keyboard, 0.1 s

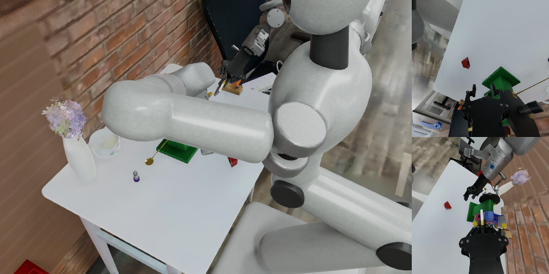R 54 747 931, -61 57 -56, -78 -57 27, 7. L -3 854 796, 12 97 19, -97 16 -19, 47. Camera 983, 0 73 68, 100 0 0

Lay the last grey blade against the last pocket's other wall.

R> a8 r3 w6 e1 l1 x7 L> z2
